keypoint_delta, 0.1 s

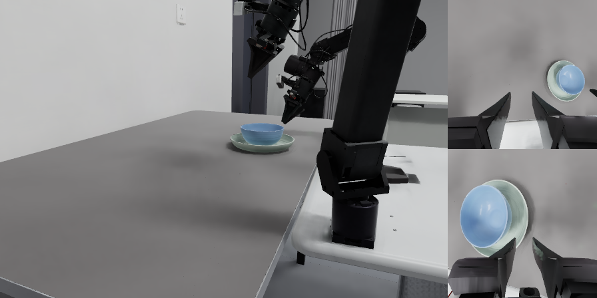R 206 174 1027, -48 86 -15, 37 36 86, 27. L 65 11 689, -38 87 33, 35 -20 92, 32. Camera 247, 0 26 97, 100 0 0

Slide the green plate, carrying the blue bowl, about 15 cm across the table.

R476503511500501505497497497 L500500500500500500500501500
